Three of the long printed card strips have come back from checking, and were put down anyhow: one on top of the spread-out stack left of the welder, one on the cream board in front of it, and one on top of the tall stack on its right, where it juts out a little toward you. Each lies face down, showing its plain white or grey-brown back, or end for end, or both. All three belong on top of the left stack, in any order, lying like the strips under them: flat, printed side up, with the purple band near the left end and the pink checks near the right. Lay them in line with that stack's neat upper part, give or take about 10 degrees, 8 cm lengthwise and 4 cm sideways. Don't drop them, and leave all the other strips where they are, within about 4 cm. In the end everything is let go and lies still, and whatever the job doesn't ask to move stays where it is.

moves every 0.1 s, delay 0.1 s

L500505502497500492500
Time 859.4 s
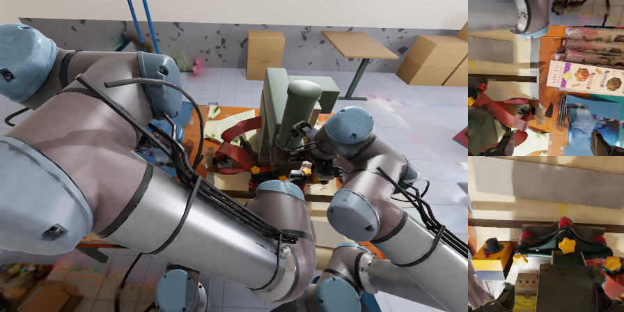C548 R561631363504589546400504502087 L445592338504588547400503504088

L499510504494500485500
L499515506491499480500
L499519509488499477500
L499519509488499479500
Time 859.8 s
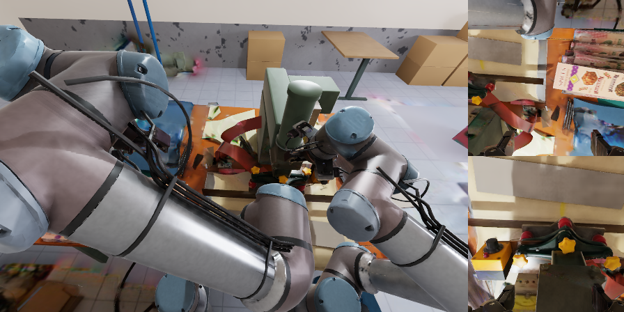C548 R561631363504589546400504502087 L445594339513589544401512504088

L500520510487498481500
L501520510486498483500
L501521511485498485500
L501517509488498488500
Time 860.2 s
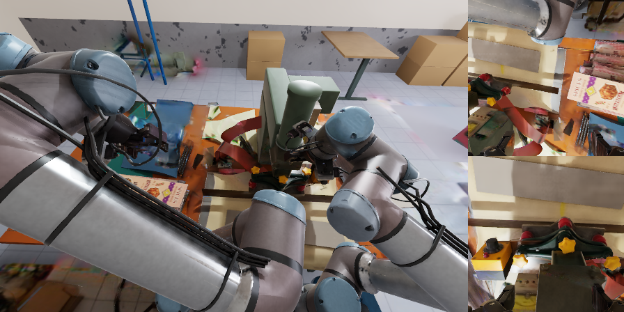C548 R561631363504589546400504502087 L445599341527590535404529500088

L502517509487498490495
L502517509486497491495
L503519510484497492495
L502517509486497493490
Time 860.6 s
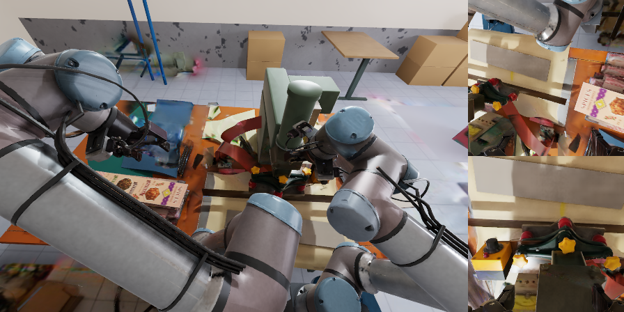C548 R561631363504589546400504502087 L446603343536590526408538495086

L502518509485496494500
L502519509485496495500
L503520510484495496500
L502518509485496497500
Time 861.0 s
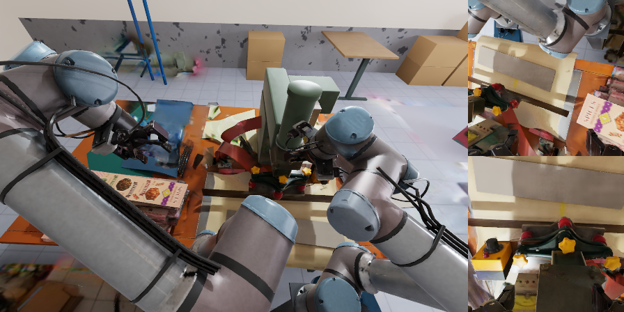C548 R561631363504589546400504502087 L446607346540590516410542487079

L503519509485495499500
L503519510484494500500
L503520510483494501500
L502519509485494501500
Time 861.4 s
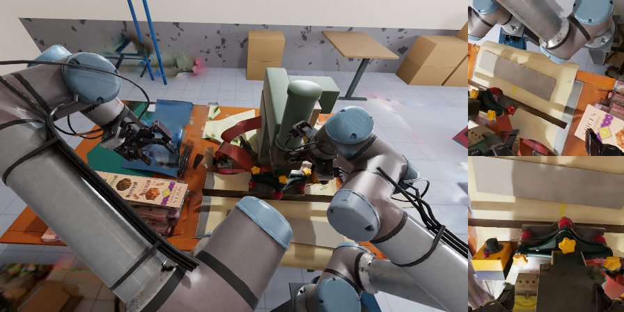C548 R561631363504589546400504502087 L447611348542591506412542478078

L502519510485494502500
L502520510485494503500
L502521511484493504500
L502519510486494504500
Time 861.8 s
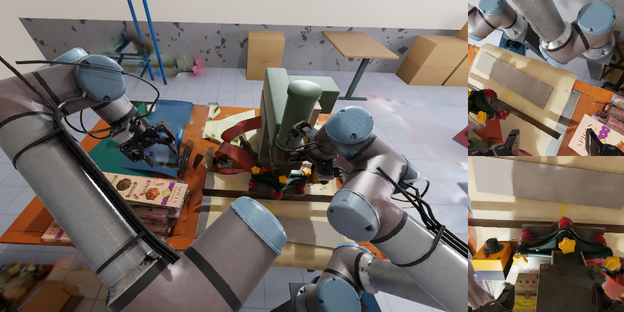C548 R561631363504589546400504502087 L448616350541591496413537468078

L502519510486493506500
L502519511486493507500
L502520511485492507500
L502518510487493507500
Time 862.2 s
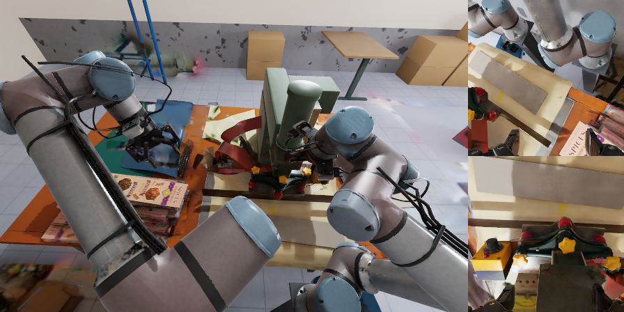C548 R561631363504589546400504502087 L448620352537592487414529459078

L502519511487493508500
L502519511488493508500
L502520512487493509500
L502519511489493509500
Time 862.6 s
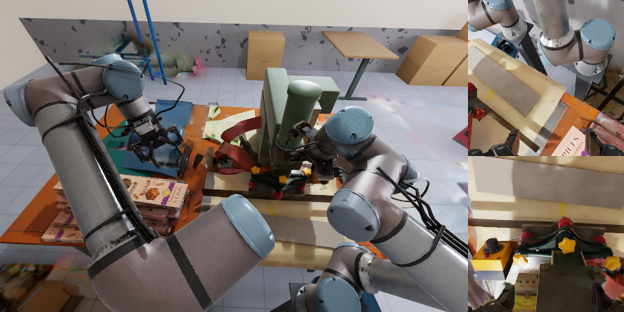C548 R561631363504589546400504502087 L448625355533592479415519451078

L502519512489493509500
L502519512489493510500
L502520513489492511500
L501519512490493510500
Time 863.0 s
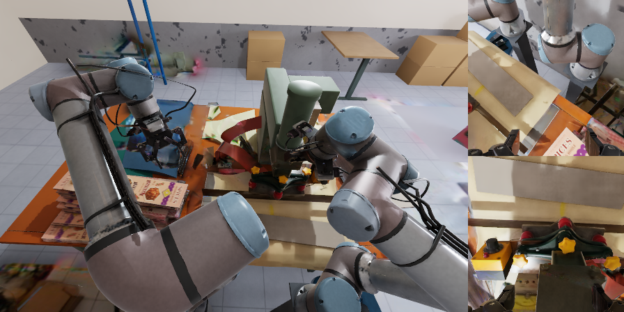C548 R561631363504589546400504502087 L449629357528592472417508445078

L501519512490493511500
L501519513490493511500
L502520513490493512500
L502520513491493512500
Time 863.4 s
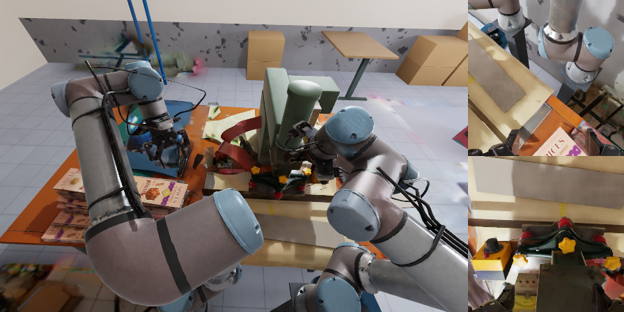C548 R561631363504589546400504502087 L449634361521591464421494439078

L502520514491493512500
L501520514492493512500
L501520514492493513500
L501520514492493513500
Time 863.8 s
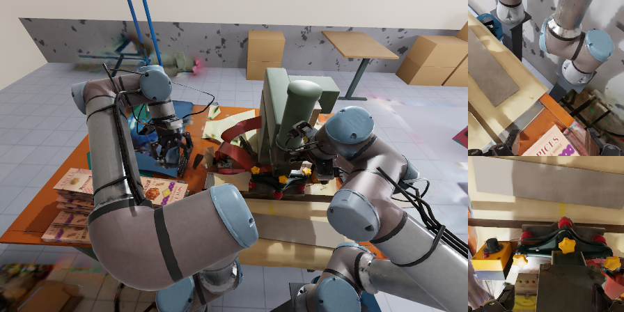C548 R561631363504589546400504502087 L450639363515590459425483436078

L501516511494494510500
L501516512494495510500
L501516512494495510500
L501518513493495511500
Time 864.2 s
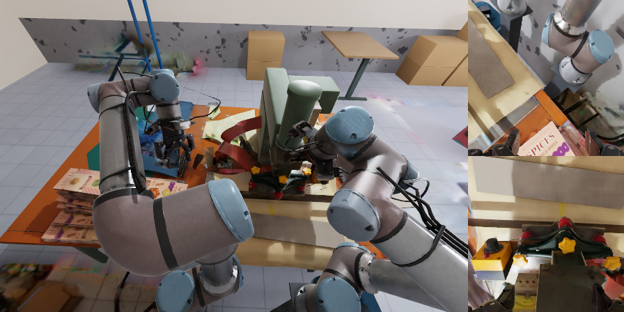C548 R561631363504589546400504502087 L450643366509588454431472433078

L501519513493494512500
L501517512494495510500
L501518512494495511500
L501518512495495511500
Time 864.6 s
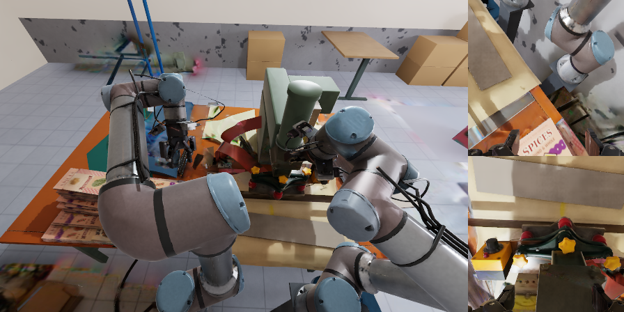C548 R561631363504589546400504502087 L450647369503586449437462432078

L501519512494495512500
L501520513494495512500
L501519512495496511500
L501520512495496511496
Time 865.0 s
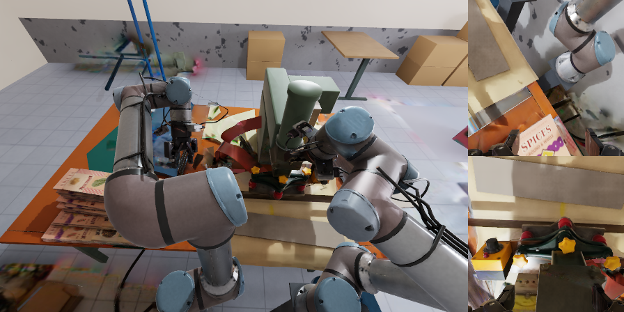C548 R561631363504589546400504502087 L450651372498583445444453432078

L501520512495496512500
L501521513495496512500
L501521513495496512490
L500521512495496512500
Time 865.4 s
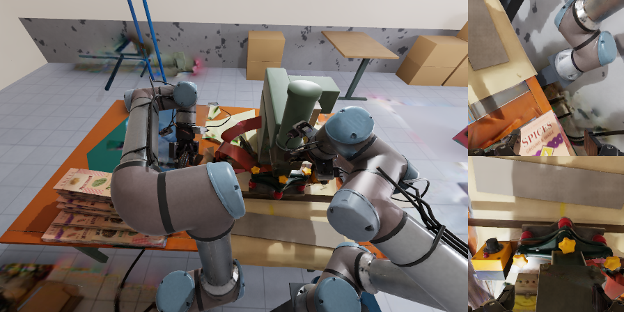C548 R561631363504589546400504502087 L450656374492580441451445432074

L501521512495496512500
L501521512496497512500
L501522512496497512504
L501522512496497512505
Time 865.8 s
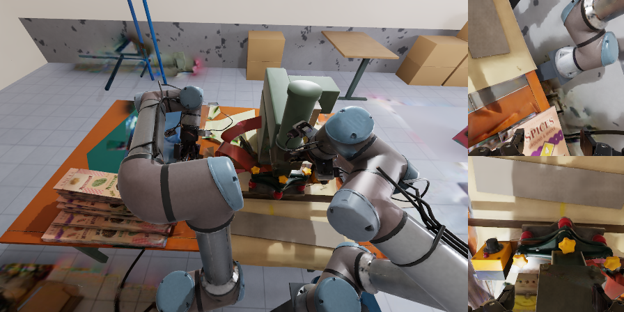C548 R561631363504589546400504502087 L450661377486577437459438433068

L501522512496497512505
L501522512496497513500
L501522511496498512500
L501521510497498512500
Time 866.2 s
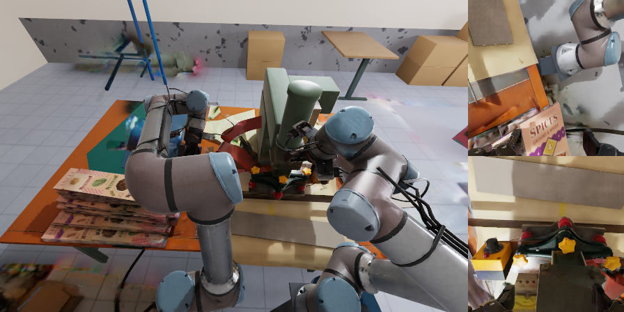C548 R561631363504589546400504502087 L450666380480573434467432435073

L501519509497498511500
L501518509497498510500
L501516508498499509500
L501515507498499508500
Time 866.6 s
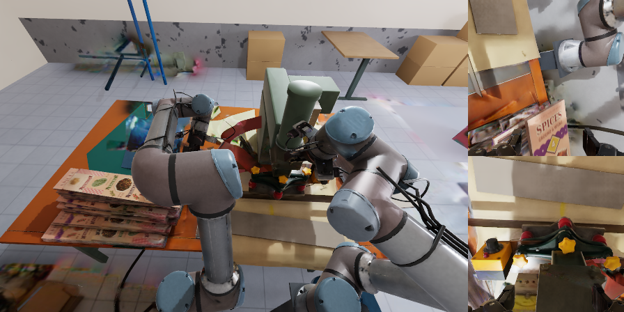C548 R561631363504589546400504502087 L451671382475568432474427436073

L501511506498499506500
L501510505499499505500
L501509505499500505500
L501509504499500505500
